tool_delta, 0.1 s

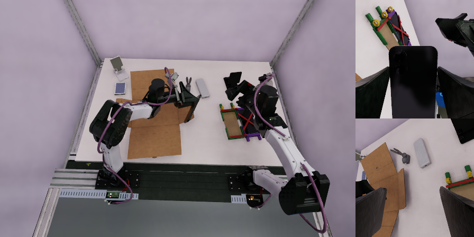R 264 703 528, -23 32 92, 81 58 -1, 85. L 79 760 530, 95 14 29, 24 -91 -34, 72. Camera 930, 0 87 49, 100 0 0

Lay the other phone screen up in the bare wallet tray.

R485466510517499514501 L533544464481504490459
